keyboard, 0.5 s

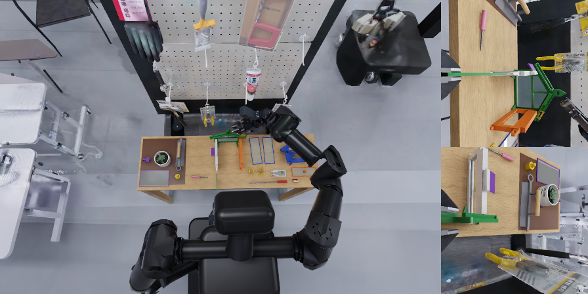R 76 1106 465, -71 70 -3, -4 0 100, 19. L -18 1237 117, -2 25 97, 100 1 2, 4. Camera 1354, 0 95 32, 100 0 0

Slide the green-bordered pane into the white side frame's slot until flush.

R> a3 f2 s1 L> f2 w1 q1 x4
